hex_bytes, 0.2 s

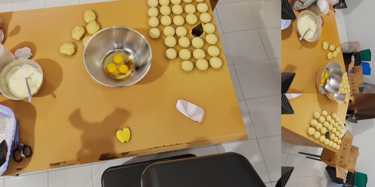R 503 591 209, -37 58 72, 88 -2 47, 108. L -410 597 82, 18 57 80, 97 3 -24, 108. Camera 862, 0 95 31, 100 0 0

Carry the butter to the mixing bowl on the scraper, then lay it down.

8467738968807807AB0007D980D8357B17A672E134
